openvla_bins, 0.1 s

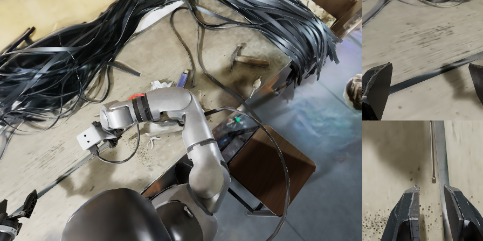R -230 70 665, -33 50 80, -57 -78 25, 24. L -438 211 559, -19 -56 81, 95 -32 0, 80. Camera 711, 0 -28 -96

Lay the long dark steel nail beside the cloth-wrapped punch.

126 129 128 128 126 128 78 128 128 128 128 128 128 255
